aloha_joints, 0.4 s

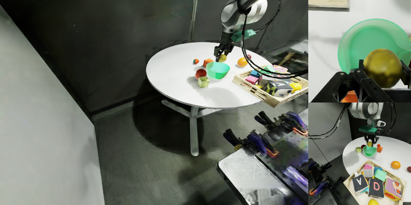R joints -16 36 3 -98 -1 133 -11, 656 -157 141, 0 1 -100, 2 100 1, 56. Camera 130 531 549, 66 -24 -71, -42 -90 -8
[-0.276, 0.629, 0.045, -1.702, -0.024, 2.324, -0.194, 0.63]

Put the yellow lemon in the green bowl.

[-0.278, 0.700, 0.044, -1.677, -0.025, 2.369, -0.196, 0.18]
